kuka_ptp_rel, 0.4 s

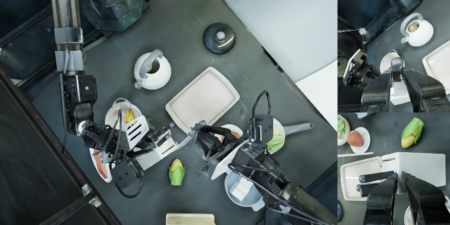R joints -37 19 -2 42 62 -42, 189 3 146, -34 54 -77, 90 -5 -43, 5. L joints 9 -17 41 40 0 2, 79 37 240, 15 -90 -41, -78 15 -61, 9. Camera 148 21 766, -8 -10 -99, -78 62 0

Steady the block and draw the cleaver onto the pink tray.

R: PTP_REL {A1 -3.51, A2 -15.02, A3 18.00, A4 -12.17, A5 -9.67, A6 14.25}
R: GRIP(23.8)
L: PTP_REL {A1 -10.40, A2 4.94, A3 -9.93, A4 -9.52, A5 24.35, A6 21.38}
L: GRIP(0.0)
